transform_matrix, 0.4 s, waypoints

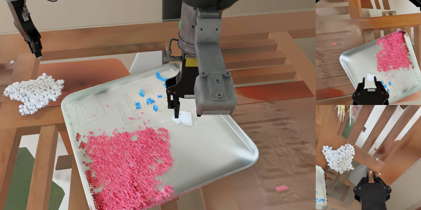R 353 -305 24, 0 0 -100, -61 -79 0, 15. L 478 89 37, 7 -2 -100, 26 -96 4, 35. Camera 828 114 432, -65 -16 -74, -22 98 -1
right matrix: 0.789 -0.614 0.001 0.353 -0.614 -0.789 -0.003 -0.305 0.003 0.001 -1.000 0.024; gripper: 0.015
left matrix: 0.963 0.262 0.066 0.478 0.263 -0.964 -0.020 0.089 0.058 0.036 -0.998 0.037; gripper: 0.035

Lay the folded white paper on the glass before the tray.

right matrix: 0.795 -0.606 -0.004 0.351 -0.606 -0.795 -0.004 -0.305 -0.001 0.006 -1.000 0.015; gripper: 0.014
left matrix: 0.964 0.257 0.067 0.483 0.259 -0.966 -0.017 0.090 0.060 0.034 -0.998 0.027
